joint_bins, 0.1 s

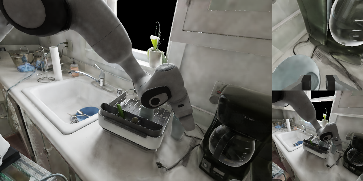R joints -57 45 2 -93 -1 172 56, 446 -648 147, 32 -44 -84, -90 -42 -12, 20. Camera -109 -597 496, 85 31 -43, 39 -91 12

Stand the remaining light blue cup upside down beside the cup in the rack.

128 131 128 130 128 129 128 71
